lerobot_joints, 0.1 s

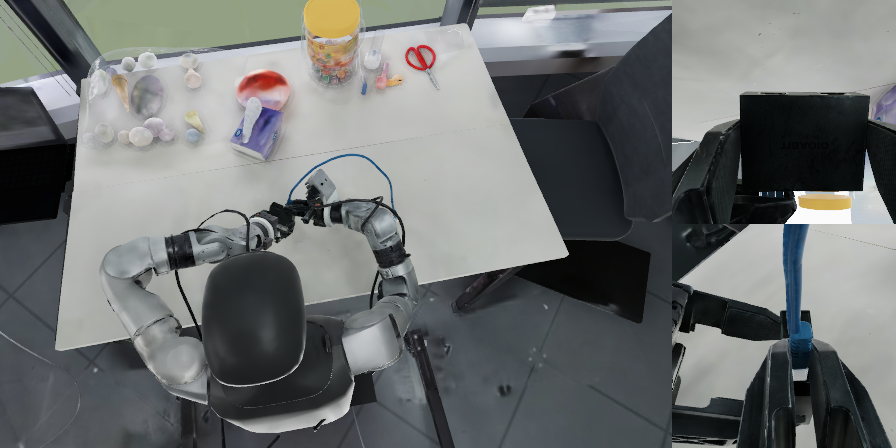R joints -38 -30 0 -12 48 65 34, 325 -37 132, 41 86 -31, 75 -51 -41, 7. L joints -93 50 -90 -19 62 -17 -45, 315 -12 102, 58 -39 -72, 55 83 -1, 56. Camera -68 -80 900, 40 -6 -91, -17 -99 -1
{"right_j1.pos": -38.4, "right_j2.pos": -30.5, "right_j3.pos": 0.3, "right_j4.pos": -11.6, "right_j5.pos": 47.9, "right_j6.pos": 64.8, "right_j7.pos": 34.2, "right_grip.pos": 8, "left_j1.pos": -93.5, "left_j2.pos": 49.7, "left_j3.pos": -89.6, "left_j4.pos": -19.4, "left_j5.pos": 61.5, "left_j6.pos": -16.9, "left_j7.pos": -44.8, "left_grip.pos": 65}

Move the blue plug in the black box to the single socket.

{"right_j1.pos": -37.7, "right_j2.pos": -30.2, "right_j3.pos": 0.4, "right_j4.pos": -12.0, "right_j5.pos": 47.7, "right_j6.pos": 64.5, "right_j7.pos": 34.0, "right_grip.pos": 0, "left_j1.pos": -93.5, "left_j2.pos": 49.7, "left_j3.pos": -89.4, "left_j4.pos": -19.4, "left_j5.pos": 61.3, "left_j6.pos": -16.6, "left_j7.pos": -44.8, "left_grip.pos": 17}
